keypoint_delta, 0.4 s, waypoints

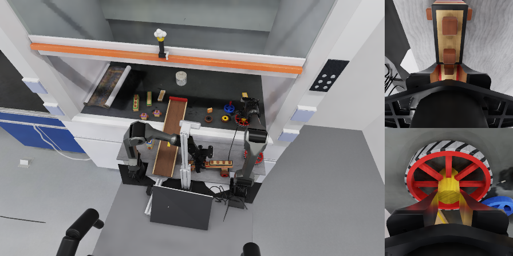R 341 1053 839, 7 91 42, -99 0 17, 27. L 72 1105 528, 39 92 -7, 10 4 99, 31. Camera 1108, 1 82 58, 100 -1 0

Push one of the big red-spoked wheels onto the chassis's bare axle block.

R498505501487502498517502493 L503457516502498485514496517
